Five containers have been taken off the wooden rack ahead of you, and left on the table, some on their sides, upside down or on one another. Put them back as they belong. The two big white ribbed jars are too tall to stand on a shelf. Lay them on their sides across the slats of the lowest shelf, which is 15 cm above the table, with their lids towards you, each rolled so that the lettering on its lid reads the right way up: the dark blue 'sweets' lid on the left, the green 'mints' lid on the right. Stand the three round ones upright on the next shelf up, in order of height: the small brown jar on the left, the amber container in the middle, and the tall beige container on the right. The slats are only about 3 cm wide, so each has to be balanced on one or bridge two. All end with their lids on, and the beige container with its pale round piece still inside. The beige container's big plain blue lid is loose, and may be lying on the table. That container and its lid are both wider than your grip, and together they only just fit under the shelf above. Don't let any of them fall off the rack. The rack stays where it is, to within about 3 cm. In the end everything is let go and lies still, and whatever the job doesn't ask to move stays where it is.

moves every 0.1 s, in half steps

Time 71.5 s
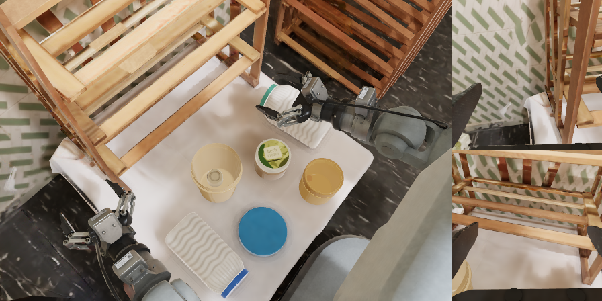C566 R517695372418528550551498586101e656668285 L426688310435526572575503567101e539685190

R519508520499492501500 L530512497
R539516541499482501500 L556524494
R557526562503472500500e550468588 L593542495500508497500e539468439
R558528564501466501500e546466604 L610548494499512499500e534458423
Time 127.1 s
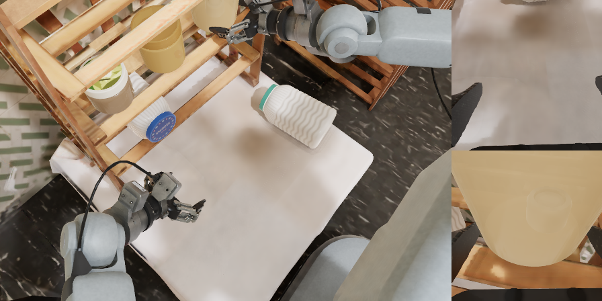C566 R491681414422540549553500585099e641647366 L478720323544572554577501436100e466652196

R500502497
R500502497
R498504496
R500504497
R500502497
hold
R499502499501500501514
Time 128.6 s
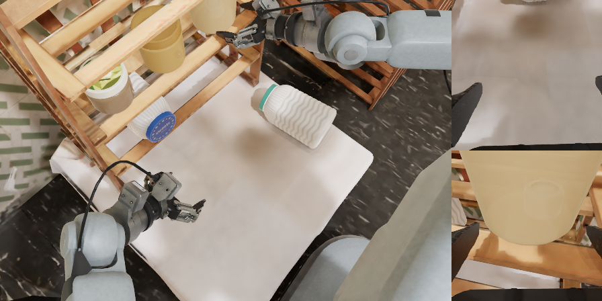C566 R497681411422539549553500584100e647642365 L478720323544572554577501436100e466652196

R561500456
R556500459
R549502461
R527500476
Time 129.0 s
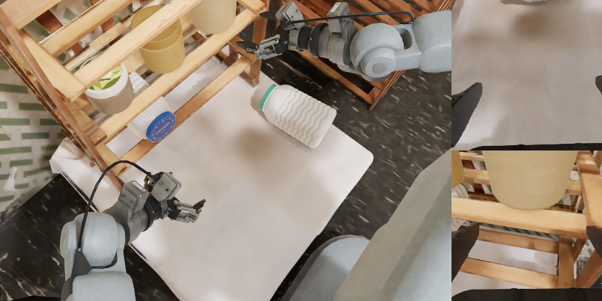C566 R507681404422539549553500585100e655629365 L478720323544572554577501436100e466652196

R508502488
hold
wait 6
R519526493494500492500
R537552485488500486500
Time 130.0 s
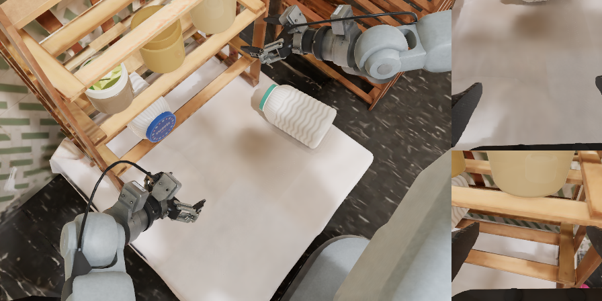C566 R511685402424543548553501585100e656625366 L478720323544572554577501436100e466652196

R547578483482500475500
R550596483476502467500
R553600492477506469500
R559606497479508467500
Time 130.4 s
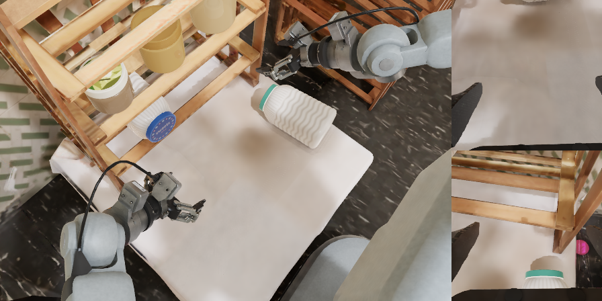C566 R522704399437567540556502583100e656623367 L478720323544572554577501436100e466652196

R568608494477508466500
R568598494477506466500
R563594493477502466500
R555592493477502466500
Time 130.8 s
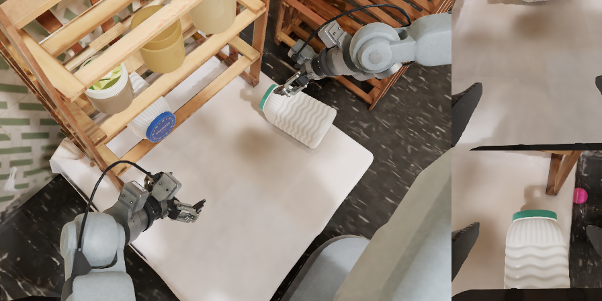C566 R536725396458586528559502581100e654629366 L478720323544572554577501436100e466652196

R537580498485502475500
R520570502489500485500e476526508
R511542502494500492500e485504511
R506514505
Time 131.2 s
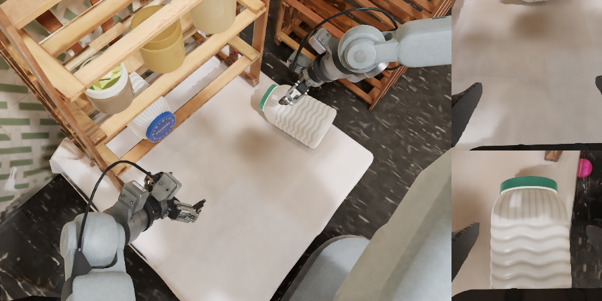C566 R540736396467592522559501581100e650635367 L478720323544572554577501436100e466652196

hold
hold
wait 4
R490530502500498500500
R482558505500494500500
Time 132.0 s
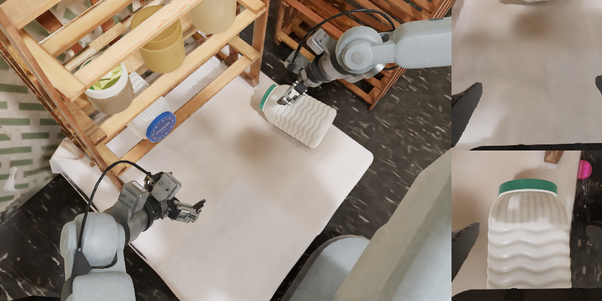C566 R539739397467592522558501582100e649637367 L478720323544572554577501436100e466652196

R482568505e469534504
R485558513e468522512
R485544516
R486538509
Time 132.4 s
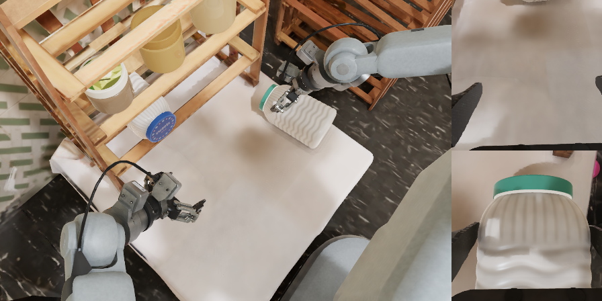C566 R536750398467592521557501582100e644643367 L478720323544572554577501436100e466652196

R492522506500500500460
R497508503500500500460e493494507
R501502501500500500460e498488509
R503502500500500500460
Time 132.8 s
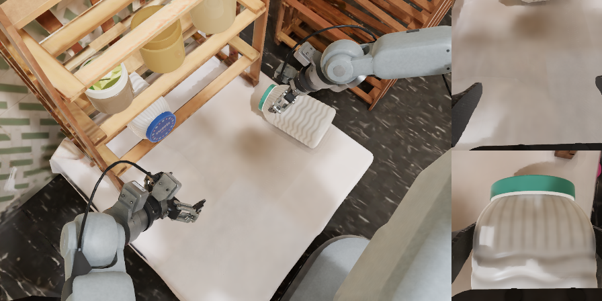C566 R535752399467592521557502582098e642643368 L478720323544572554577501436100e466652196

R503502500500500500460
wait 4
R502478486500488503490 L520480505500498492500
R504454471499476504490 L540458512502496483500
R502440459498462509490 L549450515504492469500
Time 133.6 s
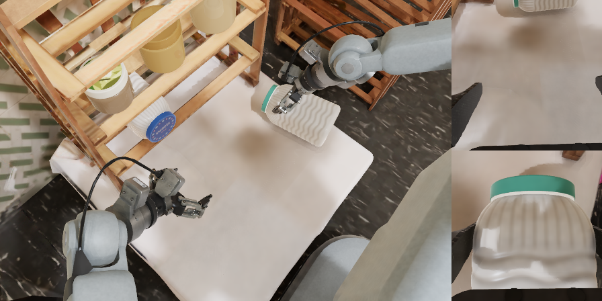C566 R536747395462591516546504589098e645636370 L484714325550567556578494438100e466653196

R502440448496450513490 L549454512504488457500
R507444444498446511490e521414516 L541468508503486455500
R504446445499444510490 L539474508505486453500
R490432445502442510490 L537480509505486453500
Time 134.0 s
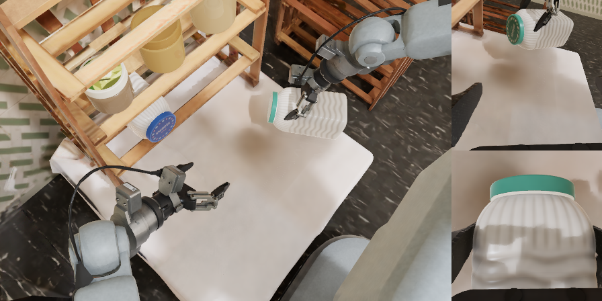C566 R537736384453588497507507599098e650621372 L493705327563545563577469444100e471658195

R482420446502442510490 L537484509505486453500
R463408442500442506490 L542488513503488455500
R452402443501444501490 L545494516503488455500
R440408441500446506490 L546500523502490464500
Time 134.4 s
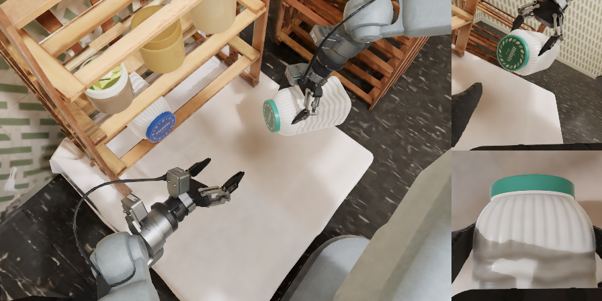C566 R533719371458587476465508593098e648619374 L502702331569521570568447449100e478665195

R444424436496446504490 L548512524502492477500
R456444436493448505490 L528506517501496490500
R461456438492450506490 L507504504
R473464443493462505490 L496502499e507506501
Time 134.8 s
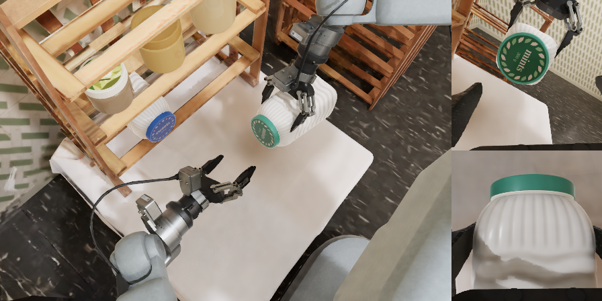C566 R526709357468585458433512574098e638627377 L507703334568516571565443450100e482669197

R476464449495472506490 L496502499e507506501
R487478472499484504490
R492490490
R497496497
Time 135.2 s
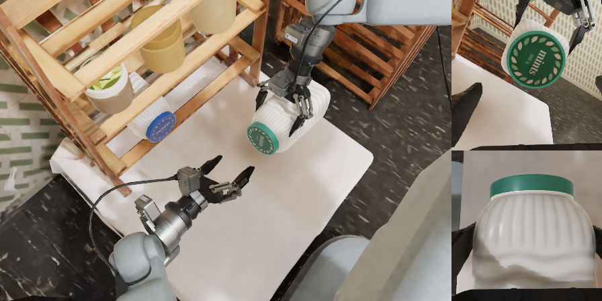C566 R524706353471584454427512567098e635630379 L506703334568516572565443451100e483670197

R497496497
R497496497
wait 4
L507494501505502512500
L514490502510504528500
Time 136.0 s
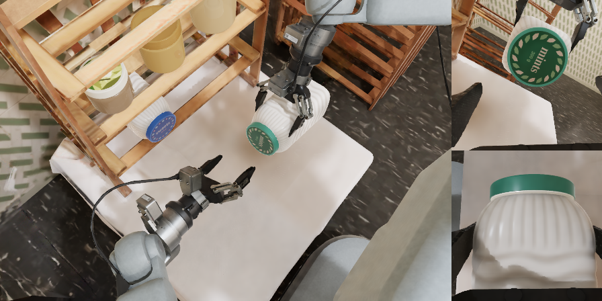C566 R524706352471584454426511567098e635630379 L507703334567519572569448449100e482669196

L517482502515506543500
L517482502518508551500
L518480500521510554500
L518482498521510554500
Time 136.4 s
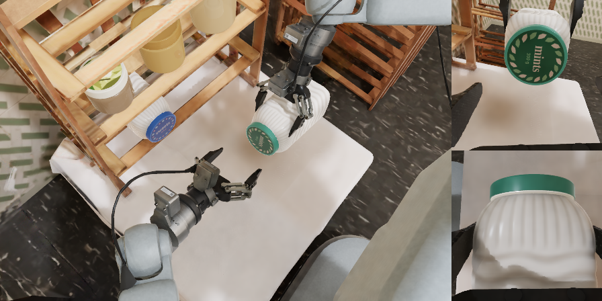C566 R524706352471584454426511567098e635630379 L509702334560534572579484441100e479665192

L518482498520510556500
L518482500518510554500
L520480502520510553500
L520484499520510553500
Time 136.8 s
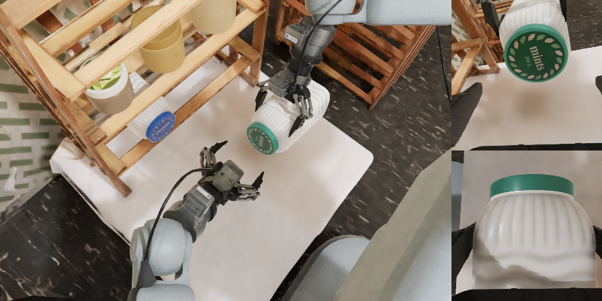C566 R524706352471584454426511567098e635630379 L511701334547547574574524438100e477661189

L523486499520510553500e501490484
L523486502520510553500e502494486
L529490507518508549500
L530498508516508544500
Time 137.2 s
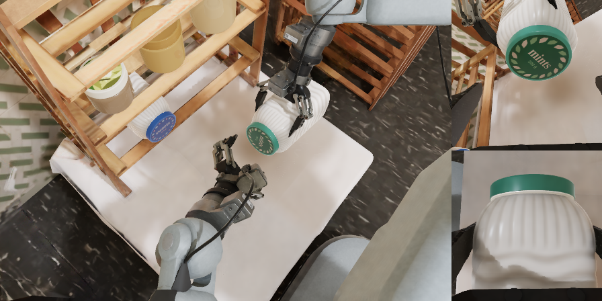C566 R524706352471584454426511567098e635630379 L513700336531553579554559440100e477660188

L537516531510506522500
L539532552
L527536554
L518532543
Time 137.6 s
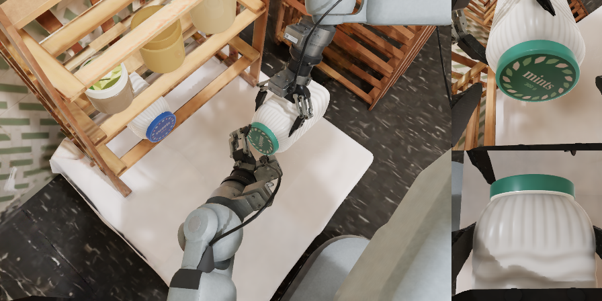C566 R524706352471584454426511567098e635630379 L519705345529552580550563441100e479666196

L513524533
L513520528
L506512514499500501460
L502506504499500501460
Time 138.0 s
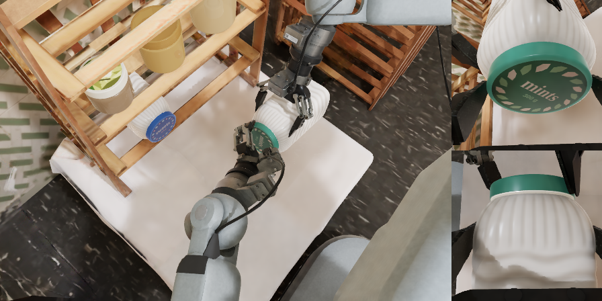C566 R524706353471584454426511567098e635630379 L521708349529552580550563441089e480669201

L501500501500502500460
L503500500500502500460
L501500499500500500460
L501500499500500500460
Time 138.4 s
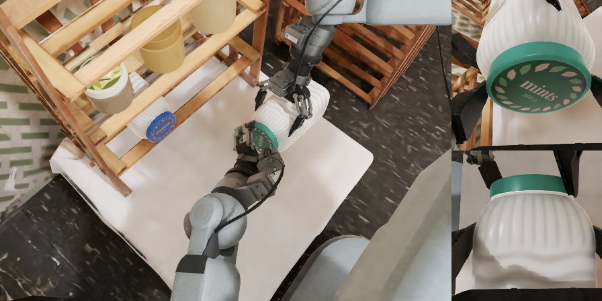C566 R524706353471584454426511567098e635630379 L520709349529553580550563440088e480669201

hold
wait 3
R500500500500500500514
hold
hold
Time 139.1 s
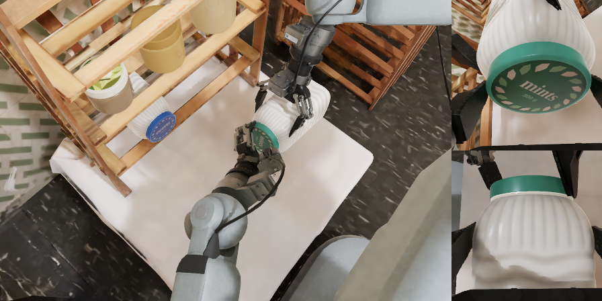C566 R524706353471584454426511567100e635629379 L521709349529553580550563440088e480669201

hold
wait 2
R511474515
R520448529
R520436540
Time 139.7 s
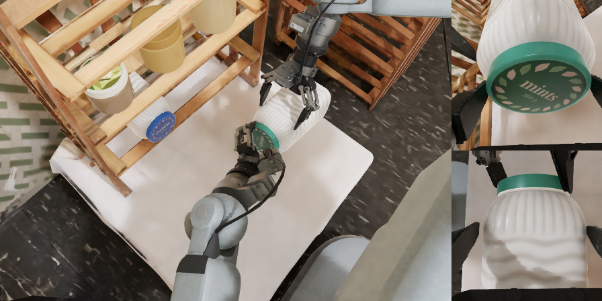C566 R527699355471583453426512566100e637626379 L521709349530553580549563440088e480669201

R516438539
R508464524
R501486511
R500498503
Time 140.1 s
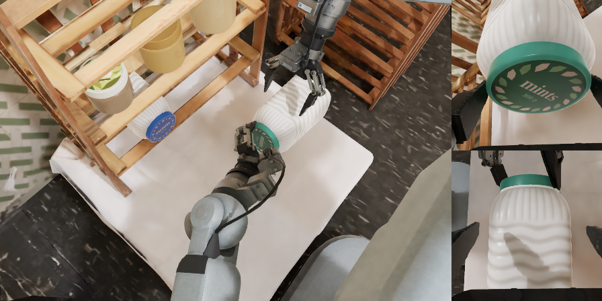C566 R528693359471584454426511566100e639622378 L521709349530553580549563440088e480669201

hold
R520484507494506503500 L502526515497496489490
R539470514492510506500 L504554531496492478490
R543456533501506501500 L516582533494488459490
R534442536508498500500 L521598527492484447490
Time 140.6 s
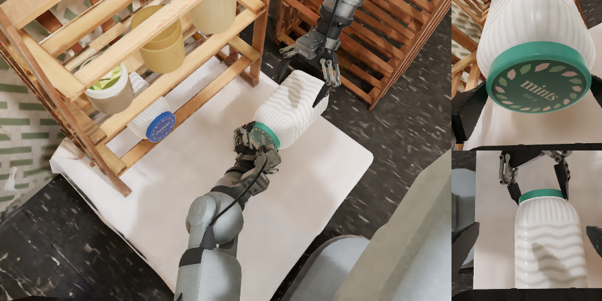C566 R535686362468582452428512568100e645616376 L524718355536547581565549442088e486674205

R503442535507496498500 L520582526491482444490
R483454533504494496500 L518556527493482442490
R478474518 L513520531494480444490
R489488512 L509502532494478444490
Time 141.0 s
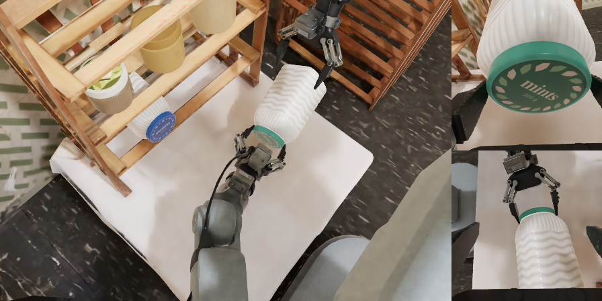C566 R534679367471583453426511566100e642617378 L528726361542534584586514452088e497682210

R500500506 L503484532493472445490
R499500504e501484501 L500476533490468448490
R499500504e501482501 L497468530492466452490
R502500504 L496462529494464456490
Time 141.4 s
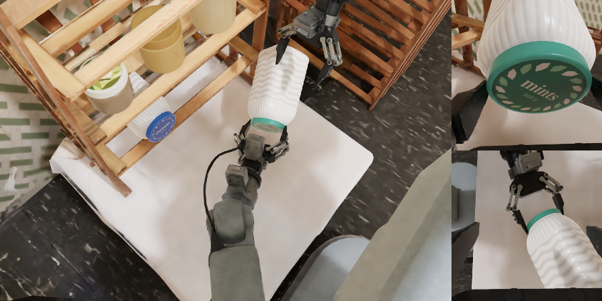C566 R533678367471584453426511566100e642616378 L526721368531526591594478474088e510686211

L493466526492462461490
L491466525491460462490
L490470523491458465490
L488472522493458469490e563508508
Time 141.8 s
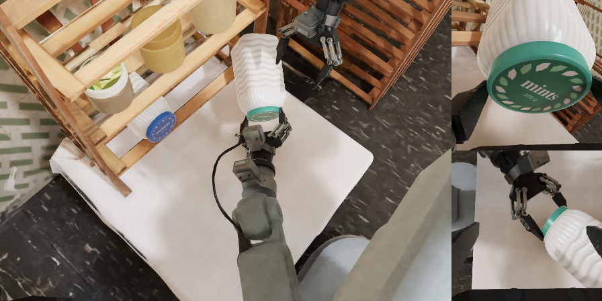C566 R533678367471584454426511566100e642615378 L522715374509528596588453506088e526690211

L488476519493458472490e549504515
L491478519493462475490
Re501486501 L506482514496480483490e525502517
Re501486501 L506490505500496494490e480500504
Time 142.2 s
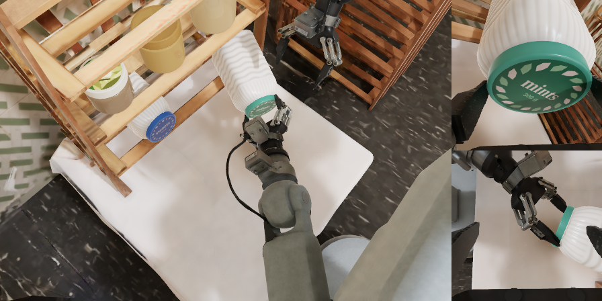C566 R533678367471583453426511566100e642614378 L520713377492533594577442526088e534690214

L490492508498484493490
Re501498499 L495492512498484493490e499502516
Re501496499 L512490508503496494490e474500508
Re501496499 L504498501e457498499
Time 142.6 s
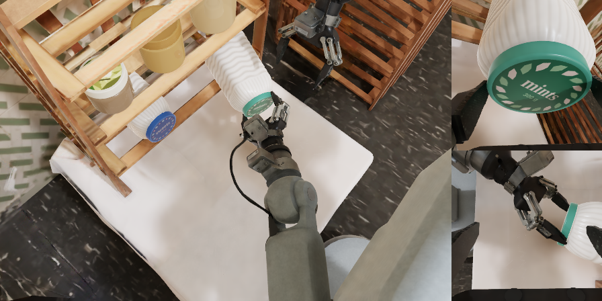C566 R533678367471584454426511566100e642614378 L518712378486534593572439533088e531691216

L495494509497484492490
Re501496499 L496494510497484492490e498502523
L497488519498478487490e506502535
L477496520492466485490
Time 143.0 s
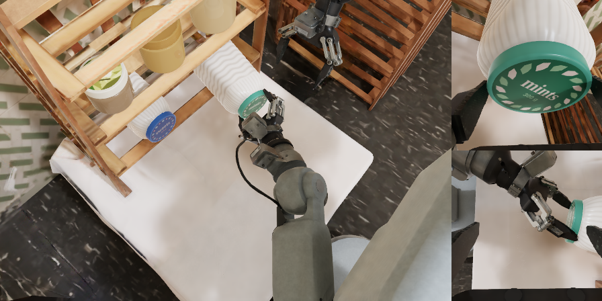C566 R533678367471584454426511566100e642613379 L513712379473539588561436547088e529691221

L483488533496470483490
L482490535499478489490e430490569
L484494521499490499490e438492541
L501492511
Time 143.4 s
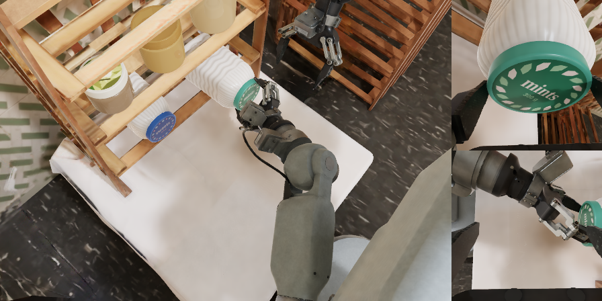C566 R533678367471584453426511566100e642613379 L510711384464543583549433556088e524690231

L506500503
L504500501
L504500501
hold
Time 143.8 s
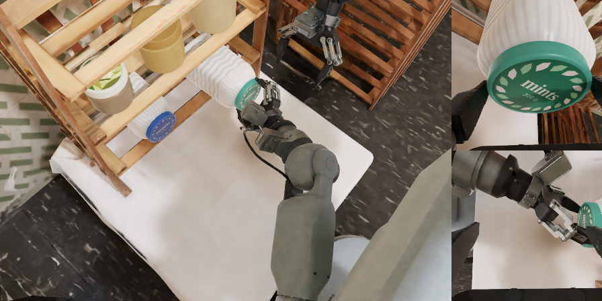C566 R533678367471584453426511566100e642613379 L510711384464543583549433555088e523689232

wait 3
L481498521
L464496540503500500490
L447496552e433480550
L440500554e422472556
